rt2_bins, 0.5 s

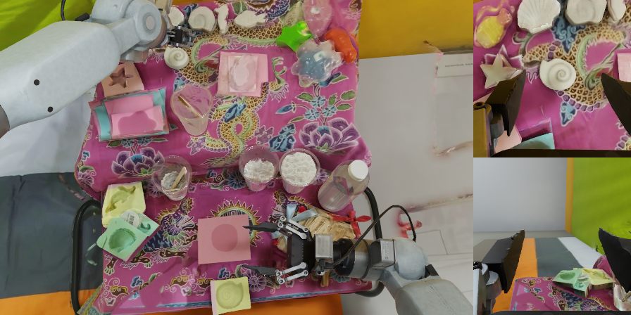R 304 -51 202, 14 96 23, 99 -14 1, 66. L 746 70 212, 50 -12 -86, -24 -97 0, 68. Camera 129 -19 1054, 38 -3 -93, -8 -100 0

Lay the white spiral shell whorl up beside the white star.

1 128 128 128 128 128 128 74 128 128 128 128 128 128 63
